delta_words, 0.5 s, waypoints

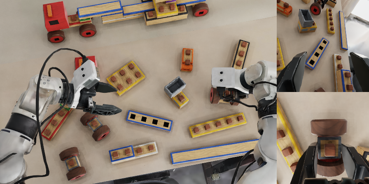R 244 881 287, -26 97 0, 8 2 100, 31. L -56 772 236, 88 47 2, 22 -37 -90, 60. Camera 929, 0 95 32, 100 0 0

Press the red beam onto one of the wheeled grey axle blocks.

R right 1 down 8 tipaway 0 close 31 L right 0 tipaway 0 close 1
